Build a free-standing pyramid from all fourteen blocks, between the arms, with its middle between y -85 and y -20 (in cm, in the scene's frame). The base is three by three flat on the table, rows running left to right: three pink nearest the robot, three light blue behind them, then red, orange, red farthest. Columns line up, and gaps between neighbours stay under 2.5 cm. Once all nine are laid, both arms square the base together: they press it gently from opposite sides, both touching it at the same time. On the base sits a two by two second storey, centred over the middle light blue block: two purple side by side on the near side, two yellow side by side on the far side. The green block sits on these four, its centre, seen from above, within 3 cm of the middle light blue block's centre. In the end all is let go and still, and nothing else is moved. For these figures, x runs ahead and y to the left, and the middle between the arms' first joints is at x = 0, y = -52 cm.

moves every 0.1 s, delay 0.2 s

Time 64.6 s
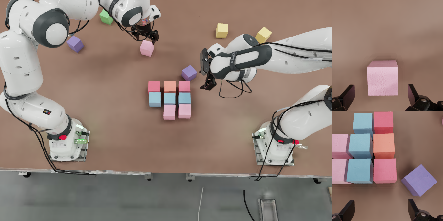C569 R542761389460592500501500600085e625623328 L470771455500600500595500468086e397645380

L498504499
L498509499
L498519499
L499529498
L500534499
L502535500
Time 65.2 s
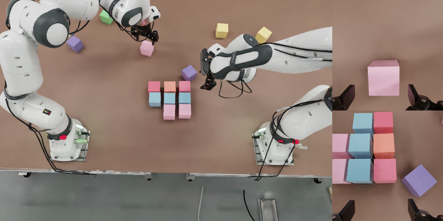C569 R542761389460592500501500600085e625623328 L469772455500600499595500468086e397646381

L502528500
L502520501
L502511502502498499460
L503505502502498499460
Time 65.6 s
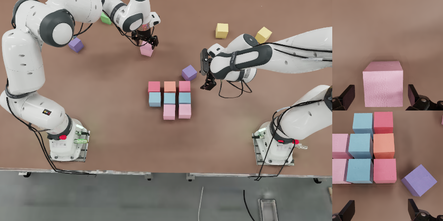C569 R542761389460592500501500600085e625623328 L469781454499600498594500467086e399649384

L503502502502498499460
L503502502502498499470
L501493500502498499486
L499485498502498499486
